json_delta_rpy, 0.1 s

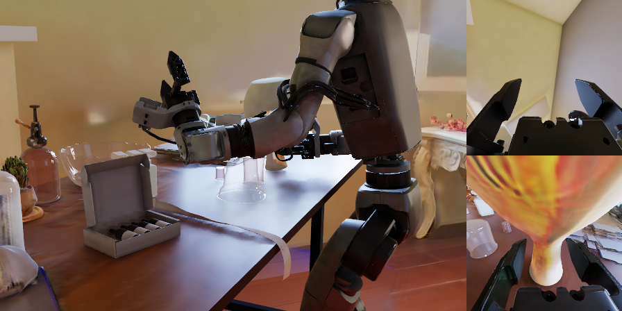R 224 -89 58, 89 45 -7, 45 -89 3, 58. L 275 251 254, 60 -30 74, -60 45 66, 81. Camera -380 1044 308, 53 -82 -21, -84 -54 1

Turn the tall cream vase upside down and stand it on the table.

{"right": {"position": {"x": 0.0, "y": 0.3, "z": 0.7}, "grip": 0.20}, "left": {"grip": 1.00}}
